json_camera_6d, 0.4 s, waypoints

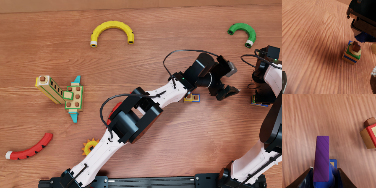R 478 17 892, 52 39 76, -22 92 -33, 27. L 341 -44 903, 94 7 34, 15 78 -60, 91. Camera 908, -1 -34 -94
{"right": {"position": [0.478, 0.017, 0.892], "rotation": [0.826, -0.002, -0.563, -0.220, 0.919, -0.327], "gripper": 0.027}, "left": {"position": [0.341, -0.044, 0.903], "rotation": [0.308, -0.618, -0.723, 0.154, 0.783, -0.603], "gripper": 0.091}}

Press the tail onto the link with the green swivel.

{"right": {"position": [0.478, 0.019, 0.901], "rotation": [0.829, 0.007, -0.559, -0.229, 0.916, -0.329], "gripper": 0.000}, "left": {"position": [0.338, -0.042, 0.907], "rotation": [0.313, -0.621, -0.719, 0.156, 0.780, -0.606], "gripper": 0.092}}
